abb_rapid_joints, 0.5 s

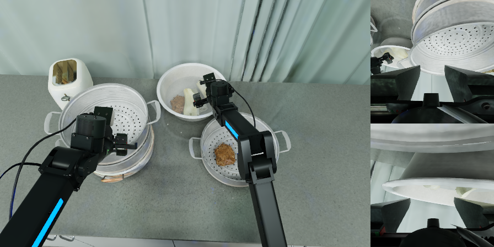R joints 11 154 122 2 1 -10, 690 -112 109, 84 16 -52, -28 95 -15, 82. L joints -12 71 63 -39 -5 -6, 348 196 306, 65 -5 -76, 8 100 0, 40. Camera -5 -17 949, 54 1 -84, 0 -100 -1
T_ROB_R: MoveAbsJ [11.5,153.9,122.3,2.2,1.3,-10.0], vmax, fine, tool0;
T_ROB_R: g_MoveTo 82.4;
T_ROB_L: MoveAbsJ [-12.4,70.9,63.3,-39.2,-4.9,-5.6], vmax, fine, tool0;
T_ROB_L: g_MoveTo 39.7;

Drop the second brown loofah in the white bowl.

T_ROB_R: MoveAbsJ [11.6,137.4,108.8,-15.5,1.8,-3.6], vmax, fine, tool0;
T_ROB_R: g_MoveTo 82.8;
T_ROB_L: g_MoveTo 39.9;
